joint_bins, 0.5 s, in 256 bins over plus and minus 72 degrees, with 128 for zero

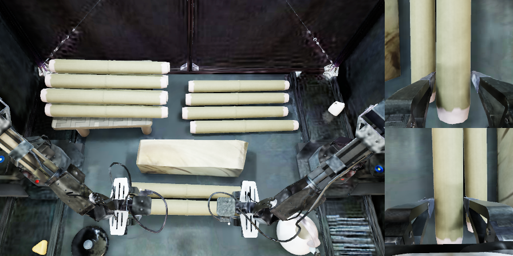R joints 34 4 34 -34 42 60, -142 -122 71, 17 40 -90, 98 -5 17, 42. L joints -37 -3 43 36 39 -63, -134 161 77, 13 -44 -89, -99 0 -15, 47. Camera -303 17 959, 44 -2 -90, -1 -100 2

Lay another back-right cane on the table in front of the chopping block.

128 134 132 120 120 138 113 129 136 131 138 119 116 114
